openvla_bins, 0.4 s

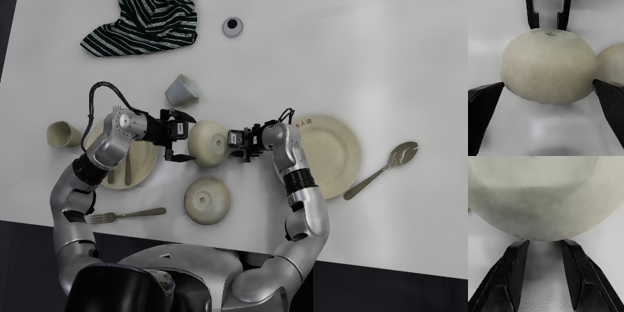R -4 -23 868, -63 10 77, 4 -99 16, 27. L -95 -37 800, 69 14 71, -3 99 -16, 78. Camera 850, -18 -16 -97

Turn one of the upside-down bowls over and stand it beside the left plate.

130 128 128 128 128 128 87 132 127 125 127 131 127 255
